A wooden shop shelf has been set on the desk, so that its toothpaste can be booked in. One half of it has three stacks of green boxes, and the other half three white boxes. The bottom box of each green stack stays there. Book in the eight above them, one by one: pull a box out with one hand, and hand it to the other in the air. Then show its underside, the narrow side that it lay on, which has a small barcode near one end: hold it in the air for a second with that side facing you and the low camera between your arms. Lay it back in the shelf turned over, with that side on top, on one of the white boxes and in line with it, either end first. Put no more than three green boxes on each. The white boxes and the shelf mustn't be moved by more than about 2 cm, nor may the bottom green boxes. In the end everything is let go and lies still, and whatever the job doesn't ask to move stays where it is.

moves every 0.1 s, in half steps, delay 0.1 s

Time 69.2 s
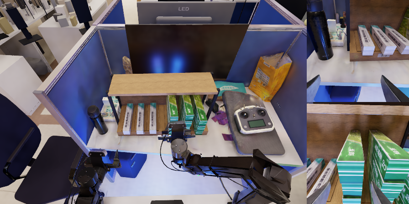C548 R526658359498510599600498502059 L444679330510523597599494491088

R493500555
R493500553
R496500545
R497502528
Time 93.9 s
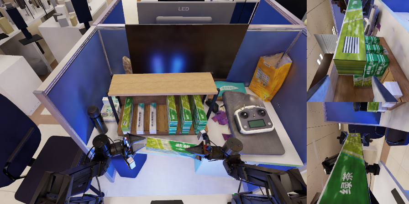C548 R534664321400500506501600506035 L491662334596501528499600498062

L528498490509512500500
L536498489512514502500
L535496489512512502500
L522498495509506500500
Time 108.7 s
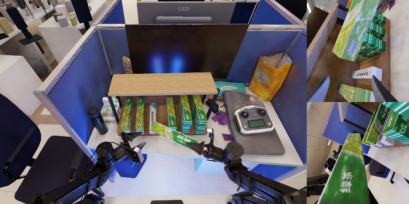C548 R537663329406502534514593534034 L488664339580507560517593467062

R499504477477478508490 L508496479522522510500
R498502479478480505490 L507494482523522508500
R498502481476480506490 L507492482526524509500
R498504486480482504490 L508492483521520508500
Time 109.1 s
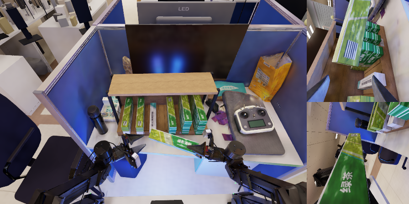C548 R536663325402500521505598522034 L489664335588505548507597478062

R496504486482482503490 L506492484520520506500
R494502487481484502490 L506496484523524508500
R494504487483486501490 L506496484520522506500
R493508490483486501490 L506494484521520504500
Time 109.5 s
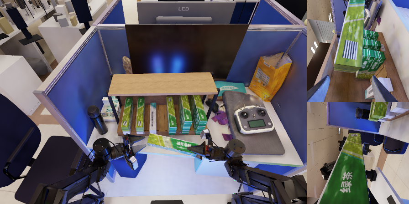C548 R536663322401500512501599513034 L490662333593503537501599489062

R492510491483486501490 L504496485521520504500
R492506492489490500490 L502496490514514503500
R496504495494494501490 L501498493507506501500
R500504500 L500500496
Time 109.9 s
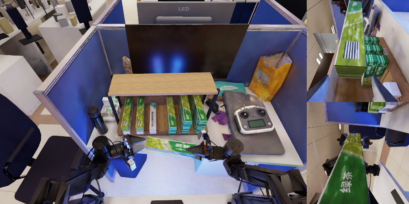C548 R535663321400500507500600507034 L491662332595502530499600498062

hold
R500504500
R500504500
R501504502
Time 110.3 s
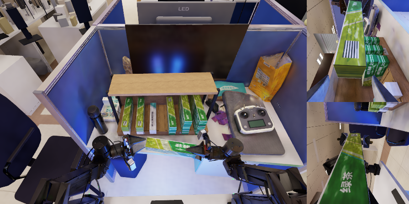C548 R535663321400499506500600507034 L491662332595502530499600498062

R501504502
hold
hold
hold
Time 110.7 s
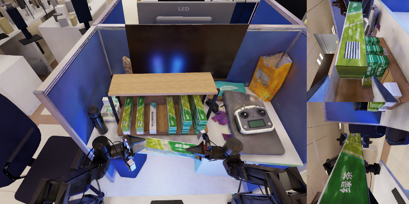C548 R534664321400500505500600506034 L491662332596502529499600498062

hold
L514500498504506500500
L527500497508512499500
L533500496510514498500
L533496496511512500500
L521496498506506499500
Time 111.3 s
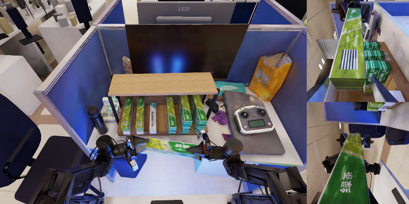C548 R534664321400500505500600505034 L496662330598500521499600503062

L517498499
L518500501
L514500503
L511500506500498500494
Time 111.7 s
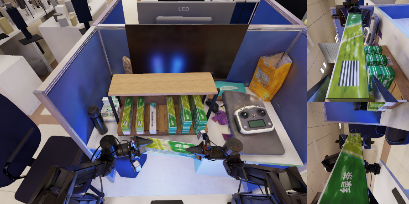C548 R534664321400500505500600505034 L500662329598500520499600504062

L513500505500498500494
L514498503
L512498503500498500489
L513498505500498500490
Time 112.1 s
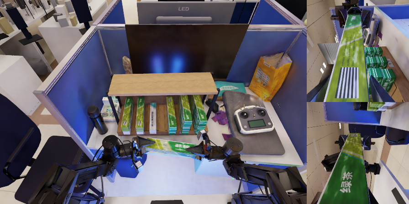C548 R534664321400500505500600506034 L502662329598500520499600504052

L509500505500498500460
L504500505500496500460
L504498505502498499464
L502498504500498500466
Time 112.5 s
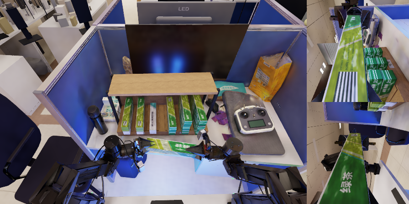C548 R535664321400500505500600506034 L503662329598500520499600504034

R499502498499502498525 L502498504500498500467
R499502498499502498525 L502498504500498500467
R500502500497500499517 L502498504
L502496504
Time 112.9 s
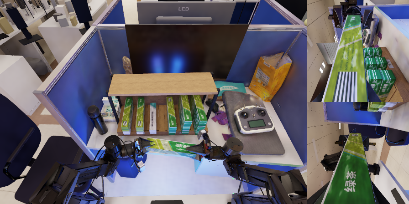C548 R535664321400500506501600506058 L503663330598501520499600504033

L501494502
L501494502
L500496500
hold
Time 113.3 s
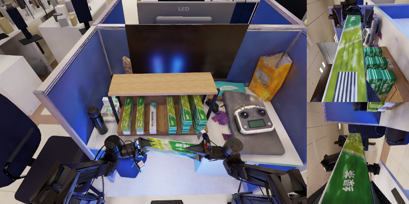C548 R535664321400500506501600506058 L504663330598500521499600504033

hold
hold
hold
R514500503501508502500
R528500505501516502500
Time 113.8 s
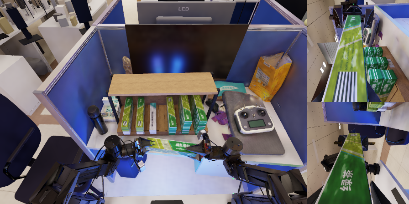C548 R535664321400500507501600505058 L504662330598500521499600505033

R544498507501524502500
R552498510501528502500
R554498509501528502500
R553498507501526502500
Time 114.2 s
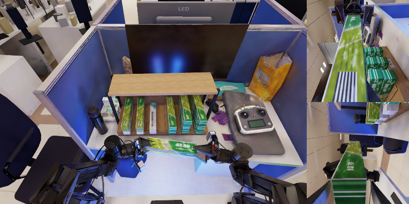C548 R545663323403499525500600506058 L504662330598500521499600505033

R546500511503524501500 L497500503494492501490
R540500513504524500500 L493500505487486499490
R534500518510524498500 L491504508476478500490
R531500521513524494500 L490508511469474498490
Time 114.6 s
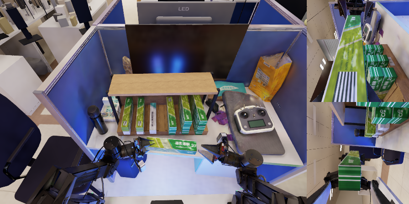C548 R553663325408498539501600508058 L503661330596501528500600499033

R525502526516524491500 L487508515466470497490
R521506528518522490500 L486510517465468495490
R516508532519522488500 L485508520465468494490
R514506531522524486500 L483508521466468491490
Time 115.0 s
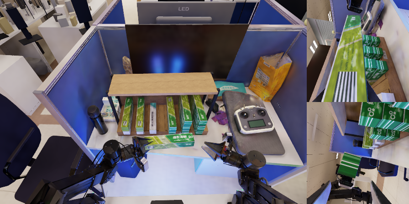C548 R557664330414499551509598518058 L500662333589505546504598480033

R509506531525524483500 L484506522465468489490
R505508533524524481500 L484506524467468488490
R501510532525524476500 L483506527468468486490
R499510533524524474500 L485502531469468485490
